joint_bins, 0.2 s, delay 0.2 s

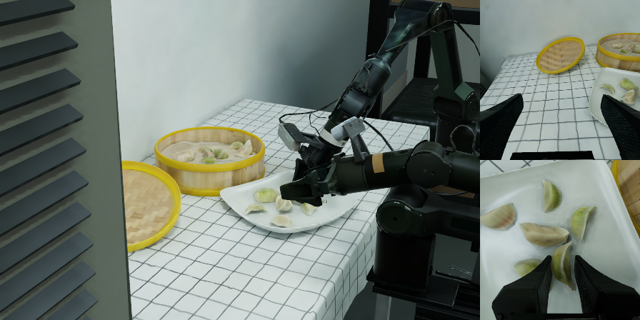R joints 62 117 -68 -41 26 54, 251 78 34, 42 24 -88, 65 -75 11, 28. L joints 0 0 0 -3 23 9, 174 297 161, 94 2 -33, -3 -99 -16, 99. Camera -156 1245 619, 39 -84 -38, -91 -42 0

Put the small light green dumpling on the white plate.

128 128 128 127 128 129 111 128 128 128 128 128 128 255
